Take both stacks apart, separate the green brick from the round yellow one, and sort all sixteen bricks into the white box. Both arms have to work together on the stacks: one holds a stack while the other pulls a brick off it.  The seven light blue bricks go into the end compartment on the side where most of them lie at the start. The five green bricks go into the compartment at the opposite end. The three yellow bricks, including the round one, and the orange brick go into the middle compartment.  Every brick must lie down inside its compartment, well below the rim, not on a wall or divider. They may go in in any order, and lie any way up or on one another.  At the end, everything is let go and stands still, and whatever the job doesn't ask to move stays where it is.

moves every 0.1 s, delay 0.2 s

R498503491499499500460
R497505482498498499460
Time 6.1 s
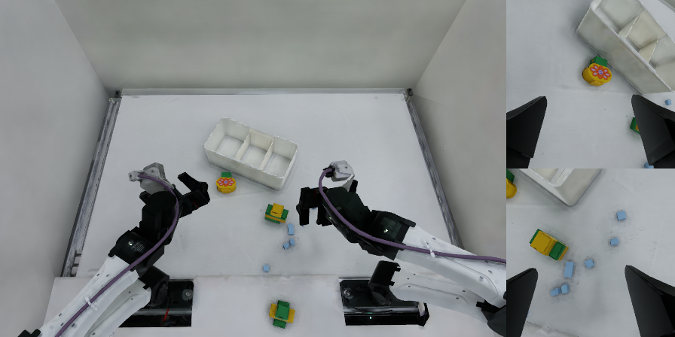C559 R545704346470555578595516525094 L460703355508537592586451513095

R493512461498495499471
R491516445498493498500
R492520431502487499500
R494521427505484499500
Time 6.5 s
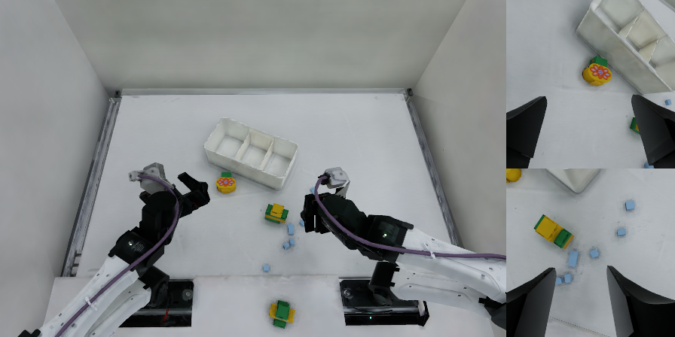C559 R541708335463558573593515535055 L460703355508537592586451513095

R497523428508478499500
R496520431510473500500
R494518436511469501500
R491516438511466502500
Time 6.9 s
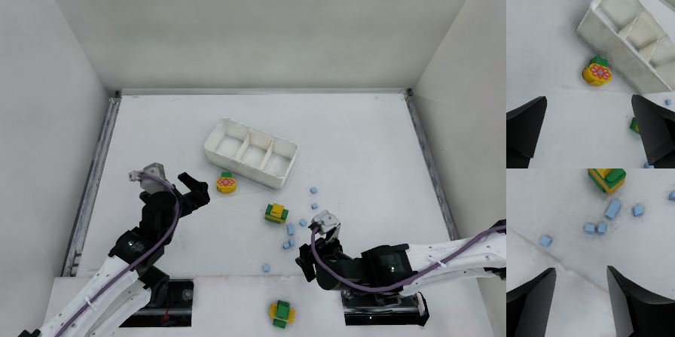C559 R537715307442557558575511565055 L460703355508537592586451513095

R488514442510466502500
R484511443508466504500
R484505454507472505500
R485502462505477505500
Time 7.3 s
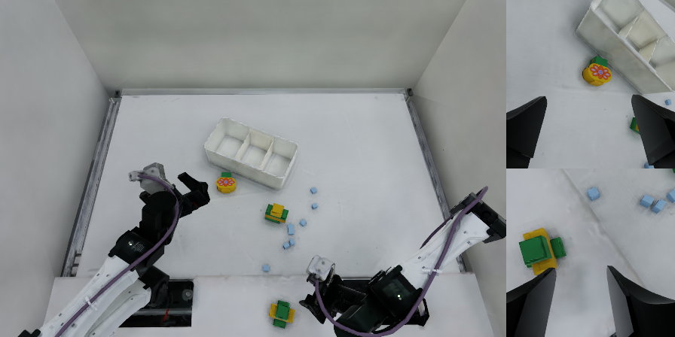C559 R536722290426555538548504587055 L460703355508537592586451513095

R488497475503486504500
R491496485501492504500
R494495492500496503500
R496496495500498502500
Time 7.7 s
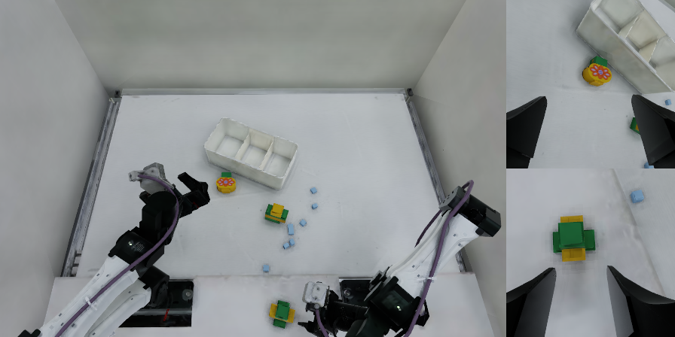C559 R533724280417551524528500596055 L460703355508537592586451513095

R497497496
R498497496
R498497496
R498498497
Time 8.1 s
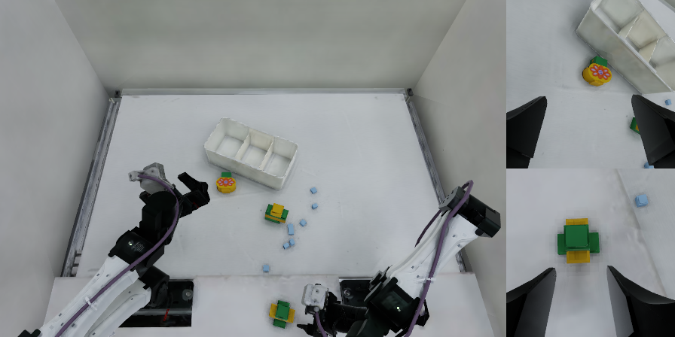C559 R533723279417550523527500596055 L460703355508537592586451513095

R498498499
R499498500
R499498500
R499498501
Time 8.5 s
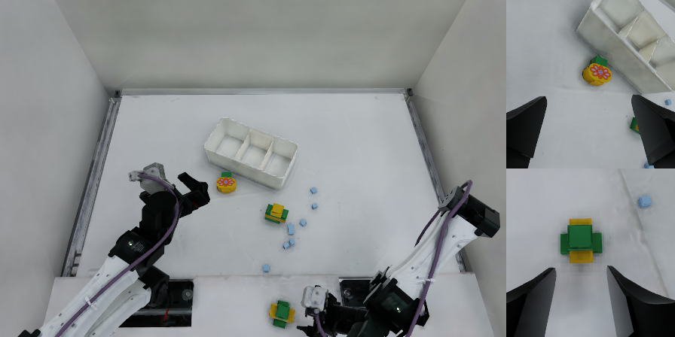C559 R533724278416550522526500597055 L460703355508537592586451513095

R499498501
R499498500
R499498500
R499498500
R499498500
R499498500
R497503501
R495508501
R491517502500500501500
R490527503
R492534505
R492534502
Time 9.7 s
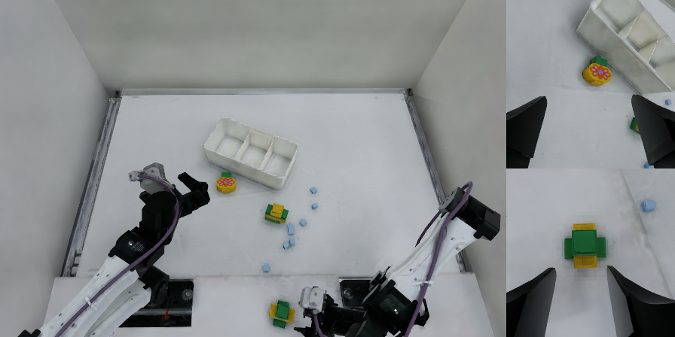C559 R530726278416549523527500596055 L460703355508537592586451513095

R492526498497497500500
R492521497497497501500
R494512496496497502500
R497507496497497502500
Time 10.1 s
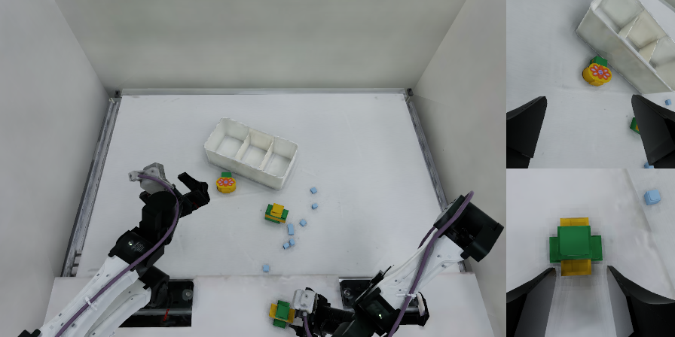C559 R529735280417551525527496596055 L460703355508537592586451513095

R500505498497498501500
R502506500
R504507501
R505508502500498497500
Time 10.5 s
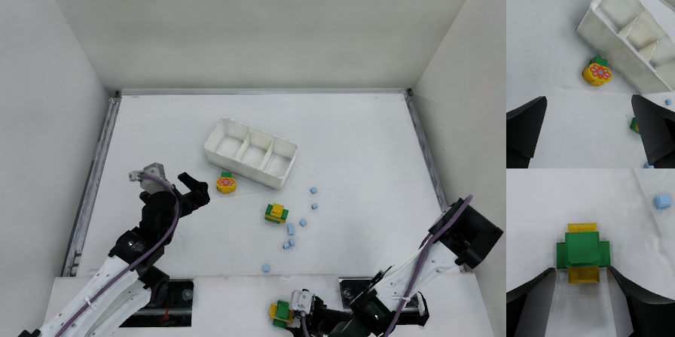C559 R526735279415548523526500597055 L460703355508537592586451513095

R505508502500498497500
R503505501
R501502500
hold
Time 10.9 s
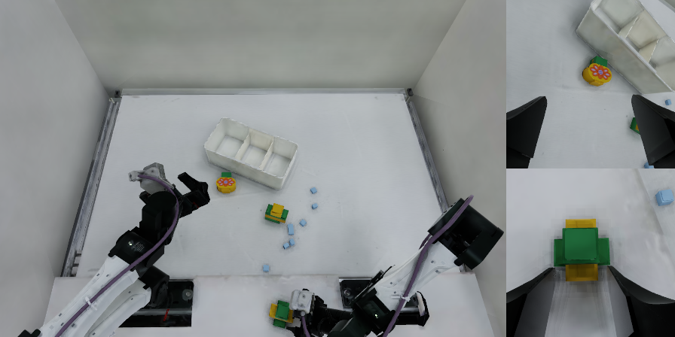C559 R528737279416550522525499597055 L460703355508537592586451513095

R499498499
R499498500
hold
hold
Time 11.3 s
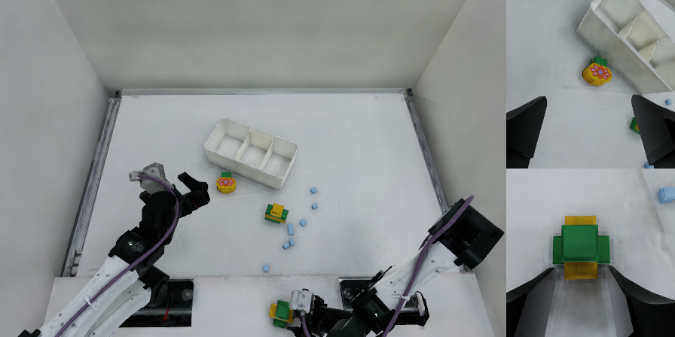C559 R528737279416551521524500597055 L460703355508537592586451513095

hold
hold
R500498501500501500460 L500500500500500500460
R499497501500501500460 L500500500500500500460
R499497501501501500460 L500500500500500500471
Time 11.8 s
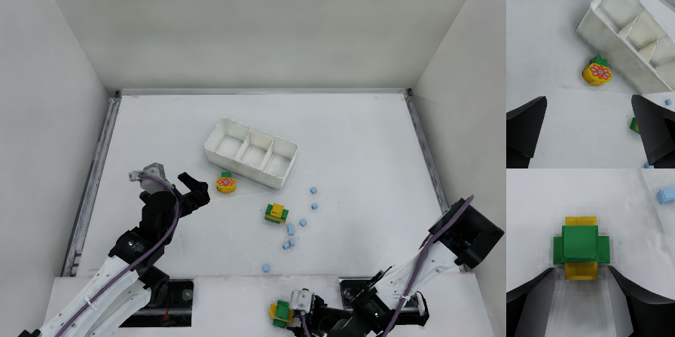C559 R528737279416551521524500597045 L460703355508537592586451513085

R500498501501501500471
R500490501501501500471
R500481501501501500471
R494464512494506501490
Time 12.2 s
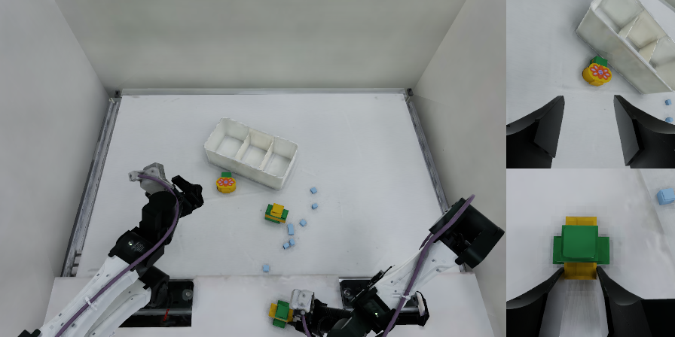C559 R528737279416550521524500597030 L460703355508537592586451513055

R486449523486512503490
R479449543476519505490
R477458554469522506490
R480470558465521508490
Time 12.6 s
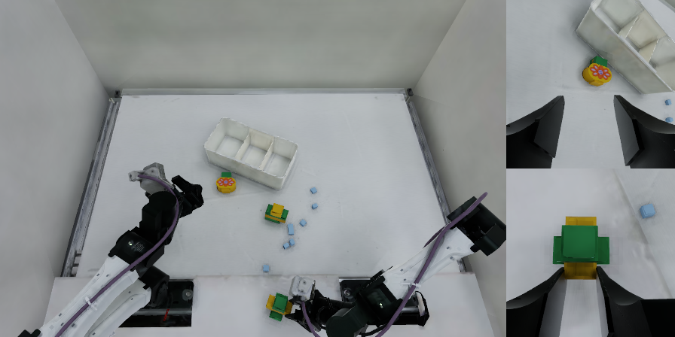C559 R524726285416548525533510594030 L460703355508537592586451513055

R478472554462519512490
R479467552461517520490
R478460553461517527490
R480455558464516533490 L505497503500505501500
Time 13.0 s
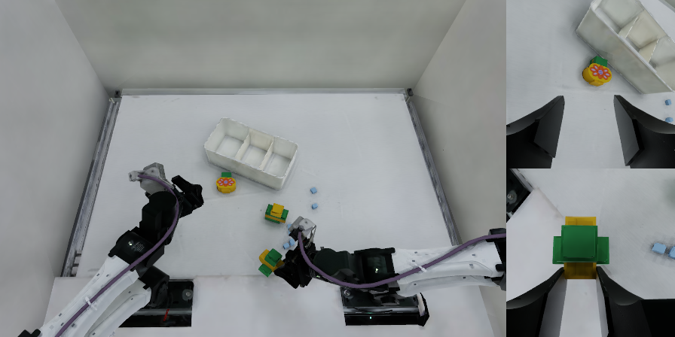C559 R520717309422549538559540570030 L460703355508537592586451513055

R481450563468516538490 L511494505500510503500
R483447567474514541490 L522488510501520506500
R485444570479514543490 L531477516503528508500
R488440574486513543490 L541462522508538508500
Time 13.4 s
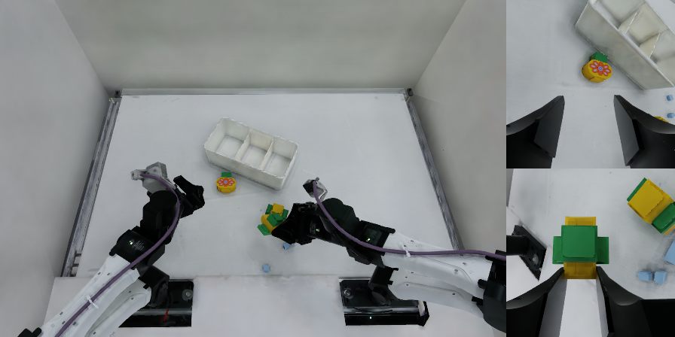C559 R519712332424546545562571532030 L461705355511541591588453510055

R491436577491513543490 L550449526514545507500
R493433577497511541490 L556444526519550507500
R495434576501510538490 L559445524523553507500
R495442560504507531490 L558443523527553505500
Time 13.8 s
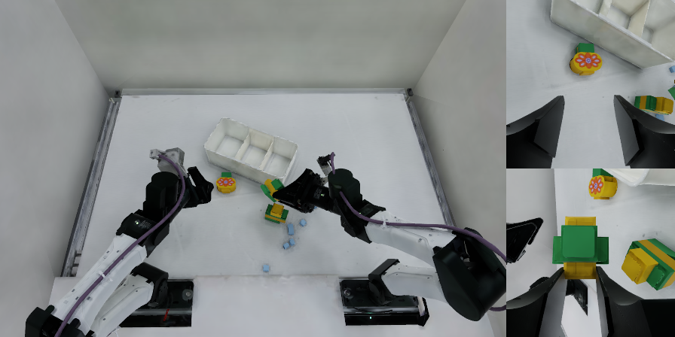C559 R520707357423533555541591503030 L469704361532547582591462486055

R494447545506504525490 L556442523530552504500
R493456523507500518490 L554443521533551502500
R493464511506498513490 L554442520536550501500
R494473505505497509490 L554450520535545498500
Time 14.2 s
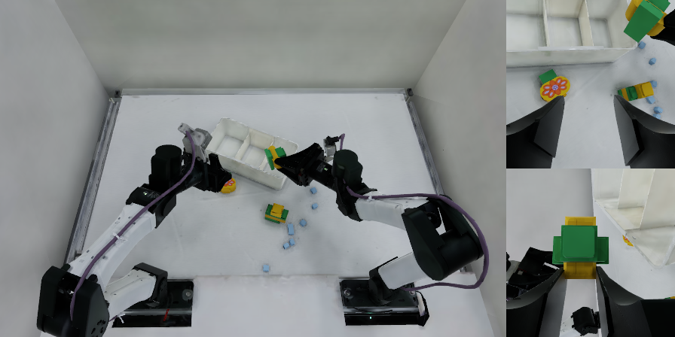C559 R521697376425514565516599497030 L486695369568539562573472437055

R494478503504498506490 L555459520534540497500
R494481503504498505490 L548471515527528496500
R494483503503498505490 L541479510520519497500
R495484503503498504490 L527478504515511496500
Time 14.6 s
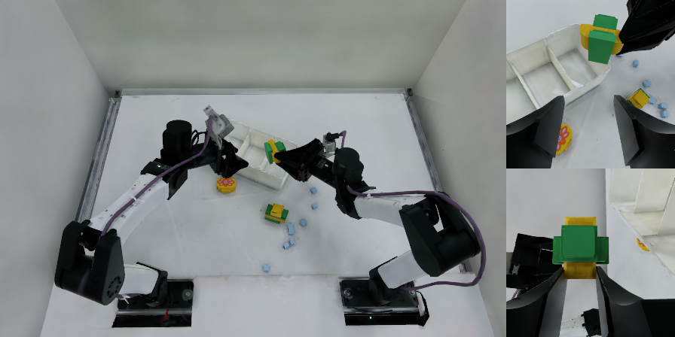C559 R520694377424510565512599498030 L499691377587528540545488411055

R496490501502498503490 L515474505513506496500
R498496499 L508473506511504496500
L506475505510503497500
R500503500 L505477504508503497500
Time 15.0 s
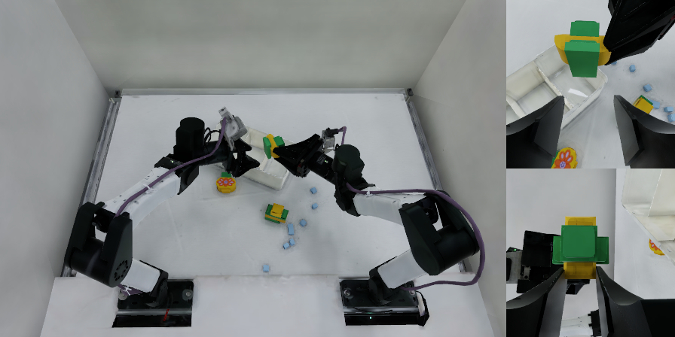C559 R519689378423505564508600502030 L505691377590525536539494408055

R500503500 L505477504508503497500
R501503500 L505480503507503497500
L504487501505502498500
L502495499
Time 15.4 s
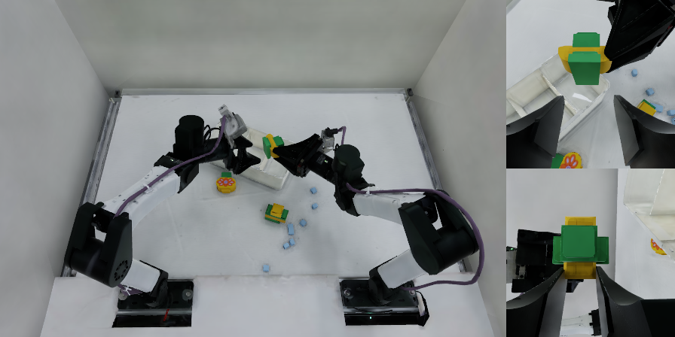C559 R519690378423505563507600502030 L505687378591522536537497407055

hold
hold
hold
hold
